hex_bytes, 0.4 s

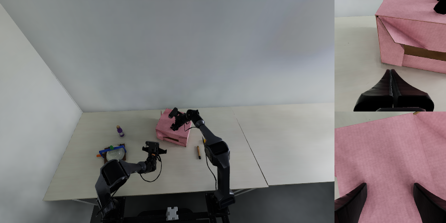R 70 829 563, -42 87 27, 54 0 84, 69. L -61 886 428, 13 51 85, 99 -2 -15, 0. Camera 987, 1 77 64, 100 -2 0

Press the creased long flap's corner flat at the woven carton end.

7FE8037FE8008008004CFAFF9089377F98167F0FFF
